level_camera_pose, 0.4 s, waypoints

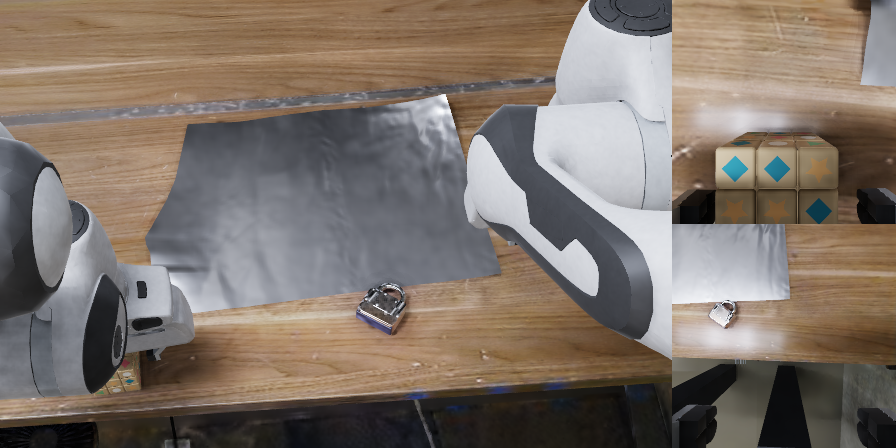R 221 788 527, 0 100 -2, 100 0 10, 78. L -260 1030 509, 1 100 1, 98 -1 18, 78. Camera 1080, 0 83 56, 100 0 0
R555697382500600498600500510078 L435758377501600501598499518078

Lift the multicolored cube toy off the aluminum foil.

L433761378501600501599499517078
